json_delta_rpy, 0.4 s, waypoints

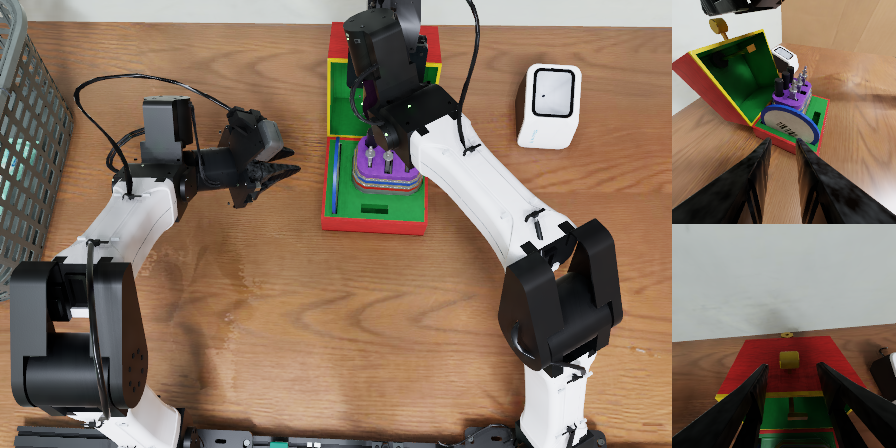R 555 -41 230, 88 -6 -47, -7 -100 -1, 49. L 402 102 151, 31 -85 -42, -94 -34 0, 26. Camera 27 26 893, 35 1 -94, 0 -100 -1

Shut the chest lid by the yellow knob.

{"right": {"position": {"x": 14.6, "y": 0.1, "z": -11.8}, "rotation": {"roll": -0.4, "pitch": -0.4, "yaw": 0.5}, "grip": 0.55}, "left": {"position": {"x": 8.5, "y": 26.0, "z": 1.4}, "rotation": {"roll": 0.0, "pitch": -0.1, "yaw": 3.4}, "grip": 0.28}}
